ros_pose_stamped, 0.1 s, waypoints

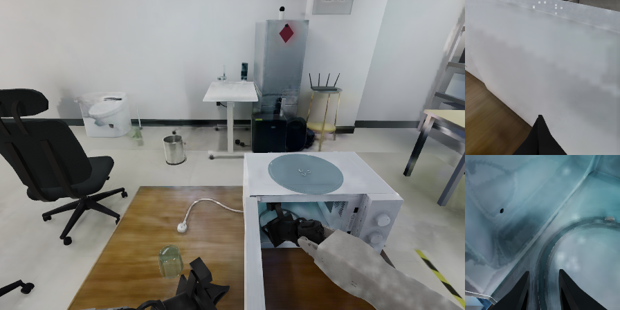R 734 -64 81, 69 46 -56, 57 -82 2, 26. L 451 77 184, 56 -76 -34, -80 -59 -1, 0. Base. Camera 148 60 692, 88 -1 -48, -1 -100 0
right_pose: {position: {x: 0.7339, y: -0.0640, z: 0.0811}, orientation: {x: -0.842, y: -0.265, z: -0.451, w: 0.133}}
right_gripper: {position: 0.0264}
left_pose: {position: {x: 0.4507, y: 0.0770, z: 0.1843}, orientation: {x: 0.729, y: -0.370, z: 0.516, w: 0.257}}
left_gripper: {position: 0.0000}
base: {forward: 0.0000, left: 0.0000, turn_left: 0.000}

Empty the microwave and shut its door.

right_pose: {position: {x: 0.7319, y: -0.0607, z: 0.0804}, orientation: {x: -0.842, y: -0.269, z: -0.448, w: 0.132}}
right_gripper: {position: 0.0277}
left_pose: {position: {x: 0.4515, y: 0.0775, z: 0.1844}, orientation: {x: 0.731, y: -0.367, z: 0.515, w: 0.254}}
